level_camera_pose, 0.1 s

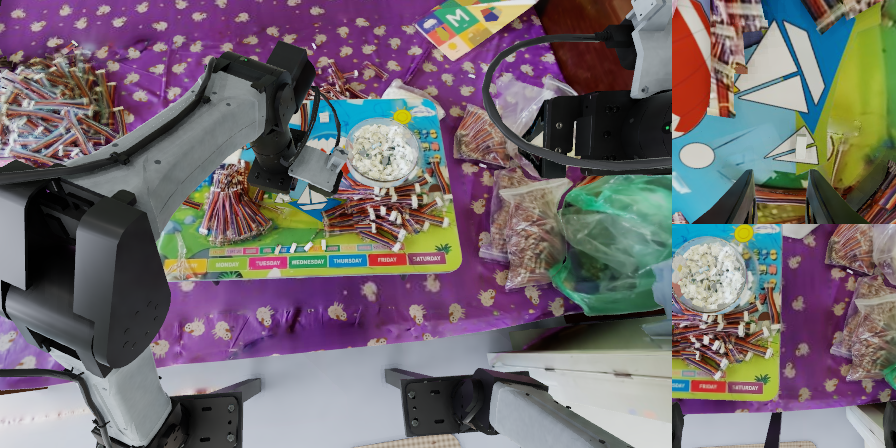R 256 311 204, -5 89 46, 100 1 7, 98. L -67 555 277, 6 100 5, -26 6 -96, 27. Camera 612, 3 94 34, 100 -3 0
R564578301495589546600501507098 L483639319506600505474506404027

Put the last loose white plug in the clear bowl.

L481643318502600501468502405028
